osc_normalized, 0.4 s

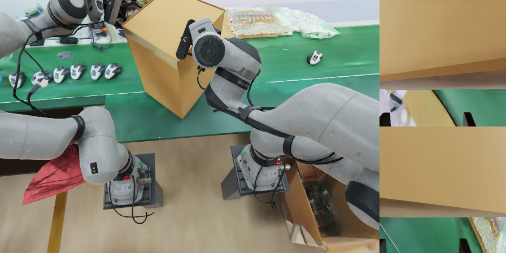R 336 -90 383, 71 -14 -69, 57 -45 69, 72. L 559 184 379, 28 -67 -69, -55 48 -68, 72. Camera -259 38 965, 43 -4 -90, -9 -100 0

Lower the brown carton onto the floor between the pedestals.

[0.041, 0.054, 0.001, 0.000, 0.000, 0.000, -0.60, -0.043, -0.052, 0.000, 0.000, 0.000, 0.000, -0.61]
